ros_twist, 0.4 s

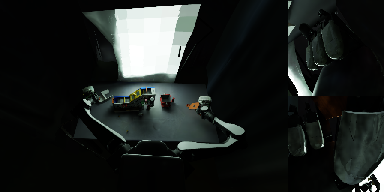R 422 -396 133, 10 17 -98, -92 40 -2, 69, tips 27 118 76, 29 24 82, 27 73 8, 43 70 -3, 56 69 -17. L 473 500 94, 38 -41 -83, 73 68 0, 34, tips 26 -99 81, 27 -38 83, 22 -72 16, 38 -71 6, 54 -70 -5. Camera -198 31 1221, 54 4 -84, 9 -100 2

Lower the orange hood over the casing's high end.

right_twist: {linear: {x: 0.047, y: 0.135, z: 0.043}, angular: {x: 0.11, y: -0.05, z: 0.23}}
right_gripper: {position: 0.024}
right_thumb: {thumb_x: 0.000, thumb_y: 0.000, thumb_z: 0.000}
right_index: {index_x: 0.000, index_y: 0.000, index_z: 0.000}
right_middle: {middle_x: 0.000, middle_y: 0.000, middle_z: 0.000}
right_ring: {ring_x: 0.000, ring_y: 0.000, ring_z: 0.000}
right_little: {little_x: 0.000, little_y: 0.000, little_z: 0.000}
left_twist: {linear: {x: 0.000, y: 0.000, z: 0.000}, angular: {x: 0.00, y: 0.00, z: 0.00}}
left_gripper: {position: 0.040}
left_thumb: {thumb_x: 0.000, thumb_y: 0.000, thumb_z: 0.000}
left_index: {index_x: 0.000, index_y: 0.000, index_z: 0.000}
left_middle: {middle_x: 0.000, middle_y: 0.000, middle_z: 0.000}
left_ring: {ring_x: 0.000, ring_y: 0.000, ring_z: 0.000}
left_little: {little_x: 0.000, little_y: 0.000, little_z: 0.000}
